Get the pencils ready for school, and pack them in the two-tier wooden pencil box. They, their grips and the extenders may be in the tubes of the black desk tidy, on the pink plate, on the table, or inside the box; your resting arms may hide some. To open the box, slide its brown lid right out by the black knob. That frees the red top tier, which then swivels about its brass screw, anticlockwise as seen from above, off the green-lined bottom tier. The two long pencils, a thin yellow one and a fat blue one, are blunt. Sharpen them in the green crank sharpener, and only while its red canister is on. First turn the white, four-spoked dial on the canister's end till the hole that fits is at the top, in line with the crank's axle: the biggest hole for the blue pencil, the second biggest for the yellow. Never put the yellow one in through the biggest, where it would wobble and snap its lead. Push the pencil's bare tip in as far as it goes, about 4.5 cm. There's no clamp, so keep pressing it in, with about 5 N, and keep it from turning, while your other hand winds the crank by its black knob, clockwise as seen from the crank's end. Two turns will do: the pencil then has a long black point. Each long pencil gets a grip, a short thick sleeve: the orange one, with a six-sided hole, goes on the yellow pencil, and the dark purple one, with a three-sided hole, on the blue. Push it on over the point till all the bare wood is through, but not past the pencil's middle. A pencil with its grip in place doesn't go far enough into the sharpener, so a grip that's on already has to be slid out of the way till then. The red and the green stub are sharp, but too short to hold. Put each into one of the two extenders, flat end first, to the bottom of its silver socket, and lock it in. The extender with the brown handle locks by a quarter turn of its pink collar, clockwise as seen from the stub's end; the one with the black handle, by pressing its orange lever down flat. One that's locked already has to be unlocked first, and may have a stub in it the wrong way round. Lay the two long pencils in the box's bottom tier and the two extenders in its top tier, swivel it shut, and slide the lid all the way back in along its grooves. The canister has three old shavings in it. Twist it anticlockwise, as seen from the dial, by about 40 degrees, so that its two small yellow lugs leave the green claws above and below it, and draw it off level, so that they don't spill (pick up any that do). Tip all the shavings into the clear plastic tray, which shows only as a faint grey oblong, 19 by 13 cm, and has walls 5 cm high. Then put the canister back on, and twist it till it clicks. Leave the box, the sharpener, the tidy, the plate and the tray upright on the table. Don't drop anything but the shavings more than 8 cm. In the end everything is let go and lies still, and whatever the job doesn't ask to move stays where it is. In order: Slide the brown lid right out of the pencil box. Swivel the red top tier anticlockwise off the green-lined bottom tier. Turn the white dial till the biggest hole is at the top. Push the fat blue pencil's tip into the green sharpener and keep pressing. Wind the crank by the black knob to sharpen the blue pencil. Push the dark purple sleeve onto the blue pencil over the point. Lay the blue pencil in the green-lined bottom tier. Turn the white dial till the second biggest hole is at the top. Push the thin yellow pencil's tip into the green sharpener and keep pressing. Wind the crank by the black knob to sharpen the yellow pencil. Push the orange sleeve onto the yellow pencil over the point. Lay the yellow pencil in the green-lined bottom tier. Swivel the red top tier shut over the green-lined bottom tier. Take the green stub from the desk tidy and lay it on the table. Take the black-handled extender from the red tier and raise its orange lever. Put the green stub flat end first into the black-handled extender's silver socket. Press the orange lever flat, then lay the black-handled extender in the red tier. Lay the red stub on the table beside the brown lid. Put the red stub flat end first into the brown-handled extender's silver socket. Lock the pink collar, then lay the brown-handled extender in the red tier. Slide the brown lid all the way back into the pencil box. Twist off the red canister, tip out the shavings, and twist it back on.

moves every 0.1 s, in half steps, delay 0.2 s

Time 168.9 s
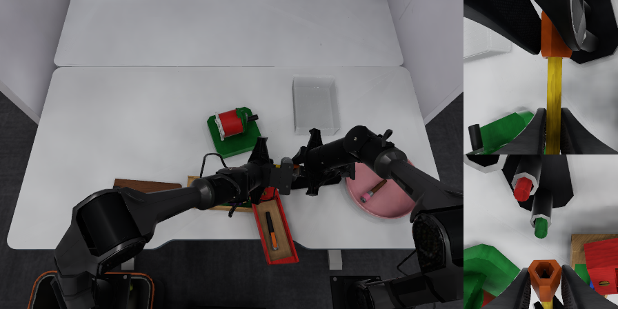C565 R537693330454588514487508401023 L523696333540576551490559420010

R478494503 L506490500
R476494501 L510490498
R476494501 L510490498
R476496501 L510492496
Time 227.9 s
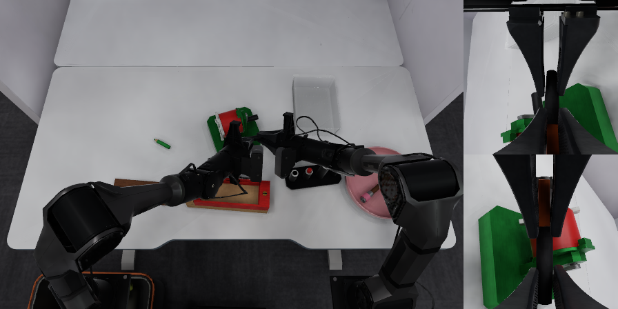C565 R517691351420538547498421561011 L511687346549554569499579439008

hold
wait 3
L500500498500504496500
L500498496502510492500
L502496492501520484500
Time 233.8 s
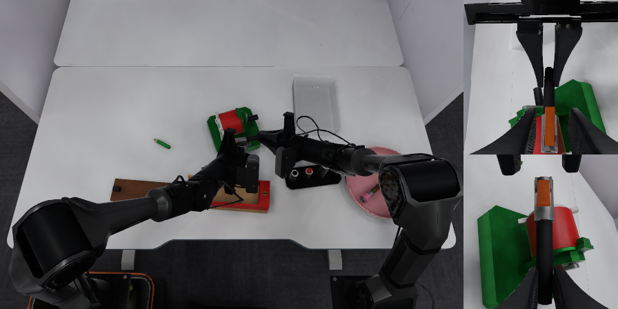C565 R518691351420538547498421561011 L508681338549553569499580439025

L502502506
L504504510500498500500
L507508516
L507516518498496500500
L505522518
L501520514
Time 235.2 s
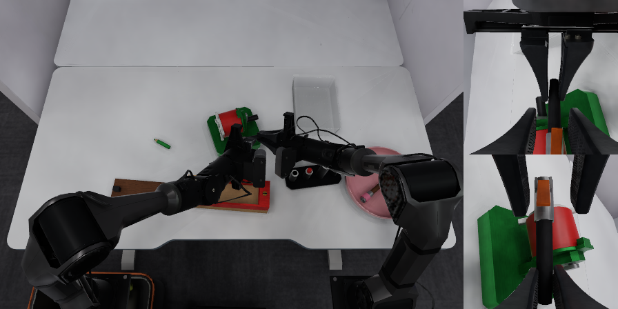C565 R518691351420538547498421561011 L513682342549553569500580439025

L494514506498498500494
L494514506498498502488
L492514506498498502489
L494512506498498502492
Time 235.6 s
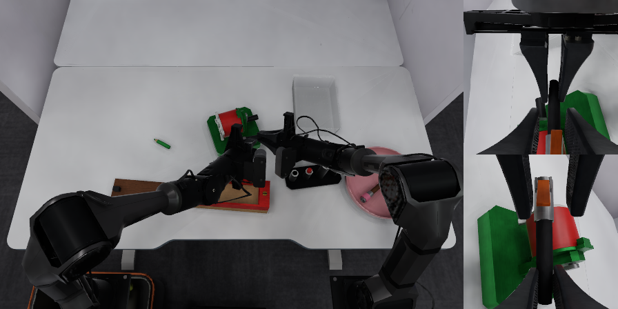C565 R518691351420538547498421561011 L513682342549553569501579439015

L496506504
L496502504
L496502504
L496502502
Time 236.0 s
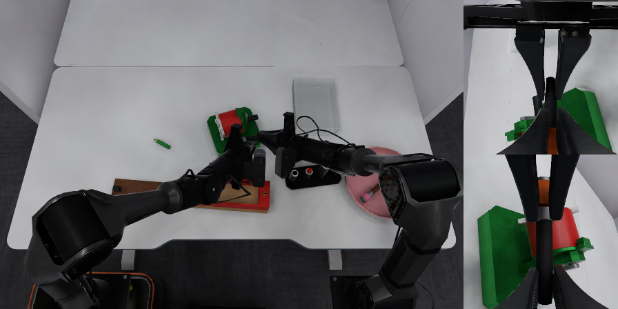C565 R518691351420538547498421561011 L512683342549553569500579439006

L496502502
L496502502
L496502502
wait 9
L498500502500500500509
L500500500502500500509
L502500498500500500505
L504500496
L504500496
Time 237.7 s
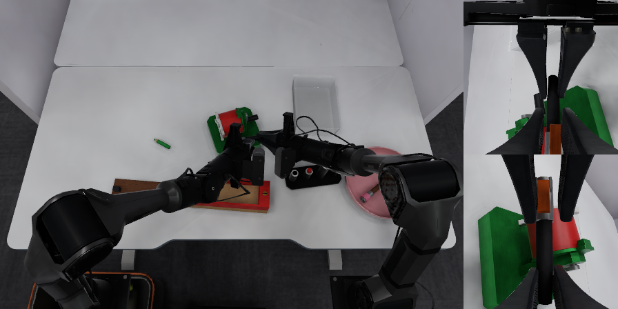C565 R517691351420538547498421561011 L512683343548553569500579439013

L504500496
L504500496500500500511
L504500496500500500511
L504502496500502500506
L504498496
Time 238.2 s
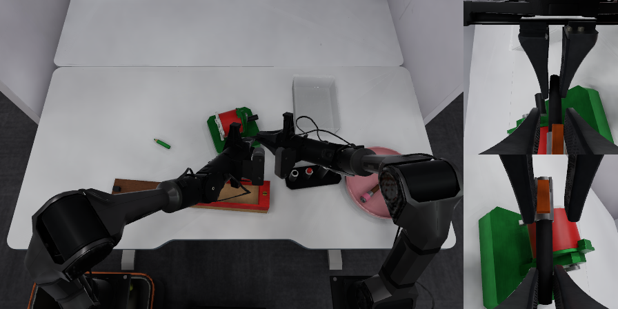C565 R517691351420538547498421561011 L511684343548554570501579439023

L504496498
L504496498
L502496498
L500496498
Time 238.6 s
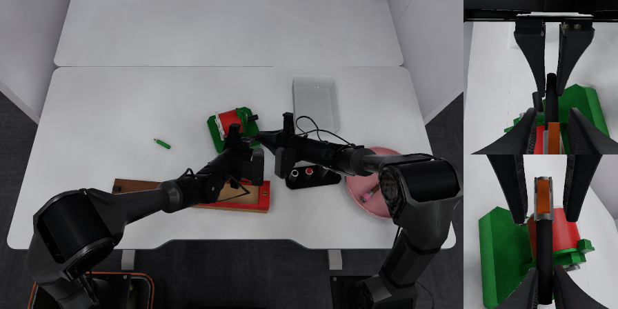C565 R517691351420538547498421561011 L511684343548554570501579439024

L498492490
L493486484
L493482482
L495480484
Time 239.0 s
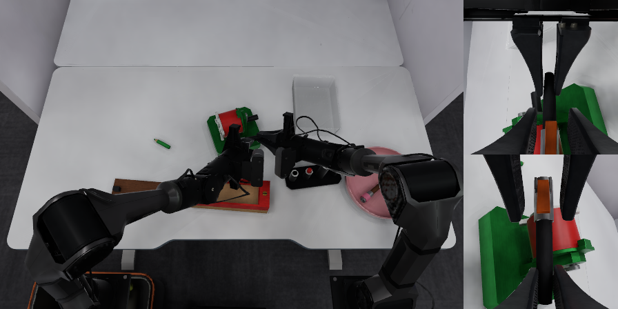C565 R517691351420538547498421561011 L511684342548554569500579438024

L493480482
L491478478
L495482484
L500486490
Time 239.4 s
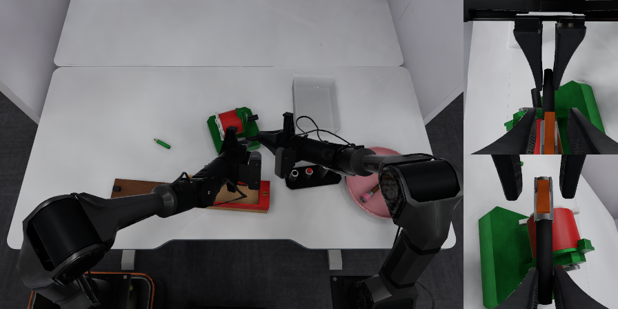C565 R517691351420538547498421561011 L509682339548554569500579438024

L502490496
L502490496
L502490496
L502490496
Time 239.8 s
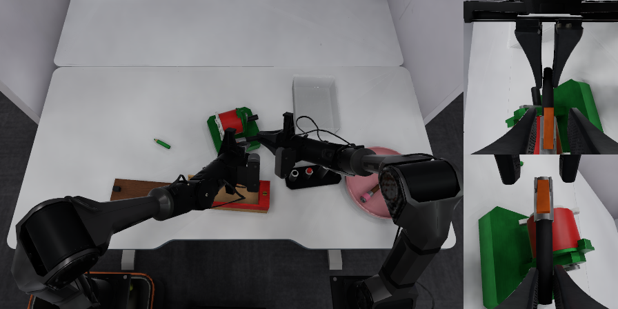C565 R517691351420538547498421561011 L509682338548554569500579438024

L502492498
L500496500
hold
hold
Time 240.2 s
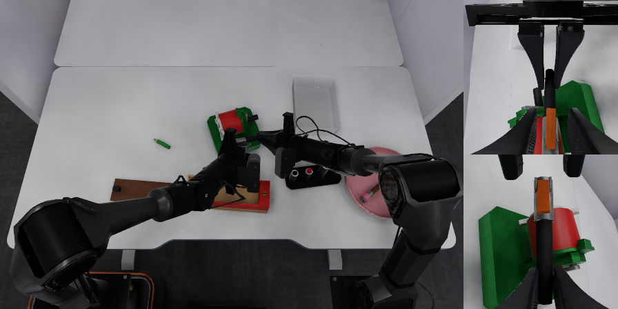C565 R517691351420538547498421561011 L509680338548553569500579439024

hold
L502504506
L502508510
L505512518
L507516522
L509516524500498498500
L505512522
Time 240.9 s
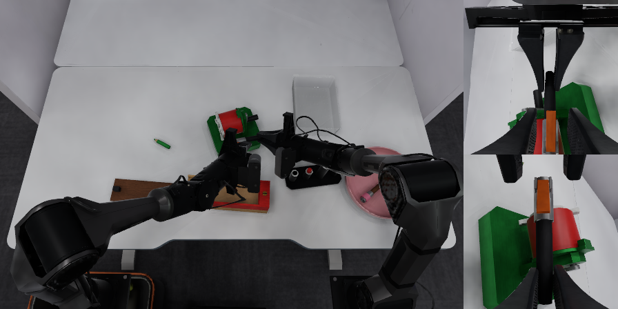C565 R517691351420538547498421561011 L510681339549553569500579439024

L507512522
L507512522
L507512522
L505510518
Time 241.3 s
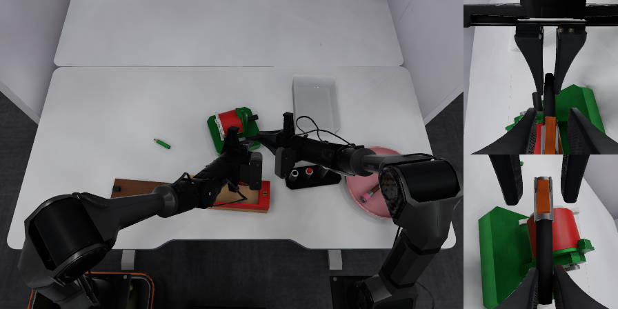C565 R517691351420538547498421561011 L511683341549553569501579439024

L503508516
L503506514
L501506512
L501506512502498500494
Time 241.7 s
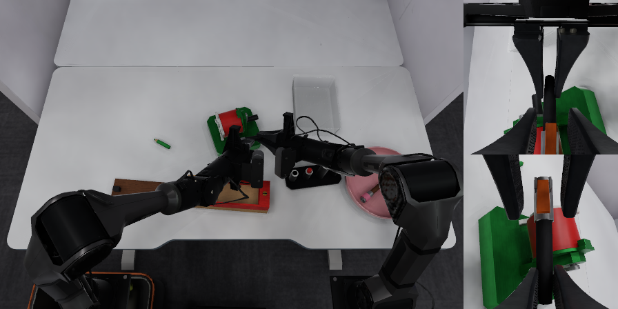C565 R517691351420538547498421561011 L512684342549553569501579439024

L500506510500498500494
L500506510500498500488
L500504508500498500489
L498502504500498500492
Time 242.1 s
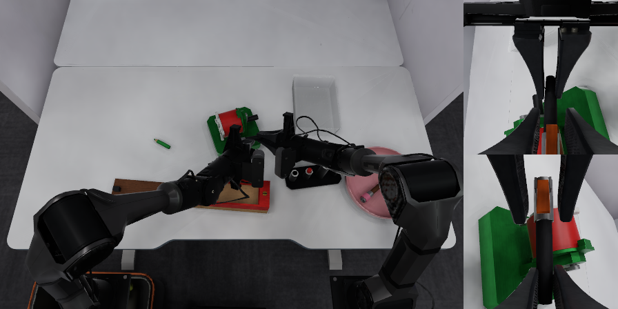C565 R517691351420538547498421561011 L512684343549553570501580439015

hold
hold
hold
hold
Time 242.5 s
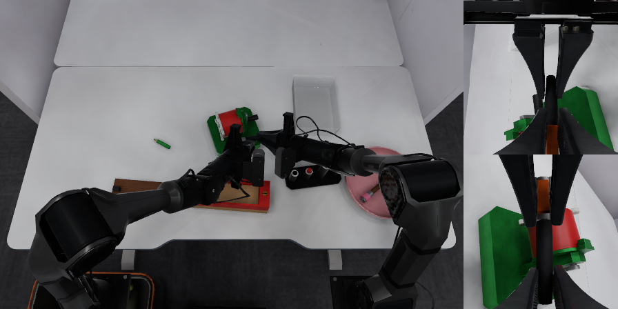C565 R517691351420538547498421561011 L512684343548553570501580440008

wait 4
L500498500500504496500
L500498498502510492500
L498496494501518484500
L496494492501526478500
L493492488499532476500
L493490486499536474500
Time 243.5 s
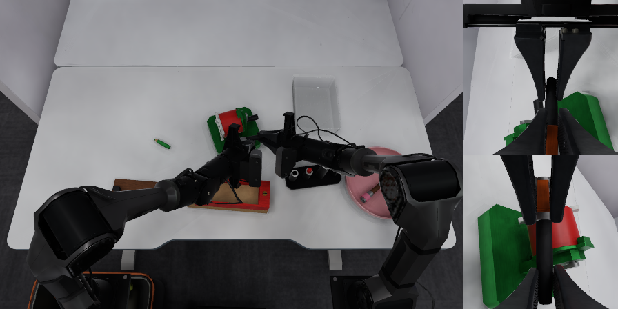C565 R518691351421539547498421561011 L512684343557548566502580440008

L491492486499536476500
L489492486499536476500
L489494486499534476500
L489496486499534476500
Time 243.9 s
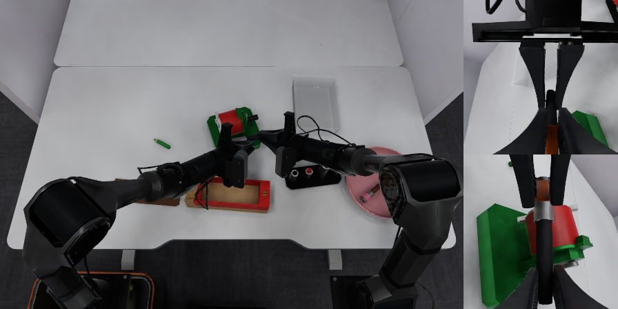C565 R518691351421538548499421561011 L512682341576538553501580440008

L492496490499528480500
L492498492499522484500
L494500494498512492509
L496502496498506496509
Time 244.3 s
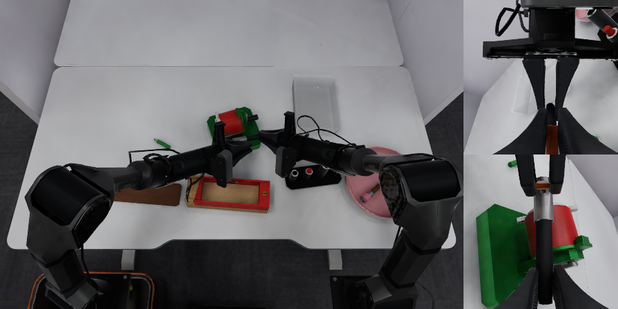C565 R518691351421538547499421561011 L511681339588527539502580440008

L498504498498502500514
L502504496498502500509
R500504500 L502502496498502502505
L502502496
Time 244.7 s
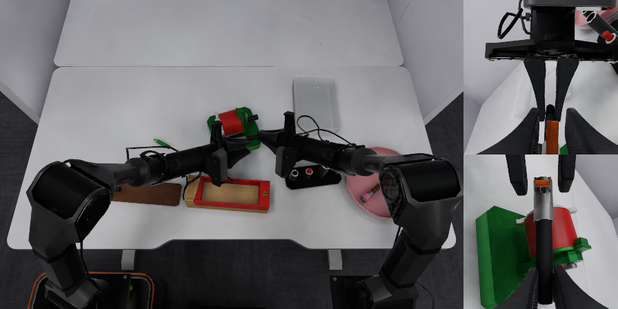C565 R518691351420537547499421561011 L510681340589526538502580440023

hold
hold
R502504502
R502504502 L496500500
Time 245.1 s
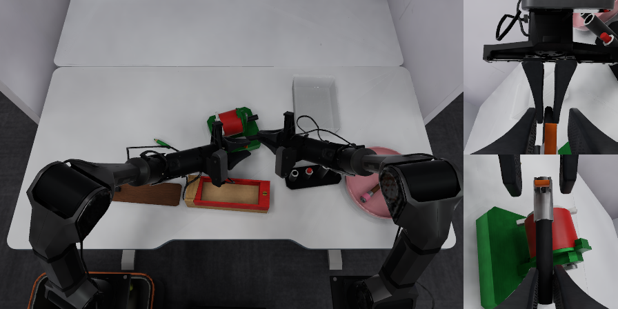C565 R518691351420537547499421561011 L510681339589526537502580440024

L488498497
L484494493
L480494491
L481492489
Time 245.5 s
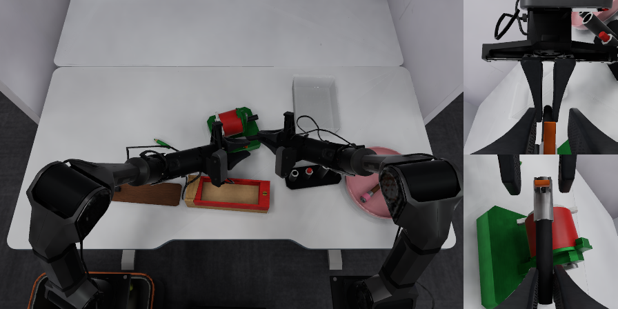C565 R518691351420538547498421561011 L509681339589527537501580439024

L481492489
L483490489
L483490487
L487490489
